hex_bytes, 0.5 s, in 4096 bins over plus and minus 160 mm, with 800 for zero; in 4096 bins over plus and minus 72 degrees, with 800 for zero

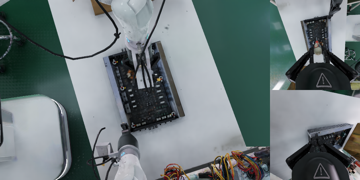R -30 1289 69, -5 91 41, -26 -41 88, 0. L 29 1101 256, 8 99 -13, -99 6 -16, 28. Camera 1354, 0 99 17, 100 0 0

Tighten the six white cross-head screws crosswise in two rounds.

800800800800800800FFFBB559F96A86C8B3347FFF
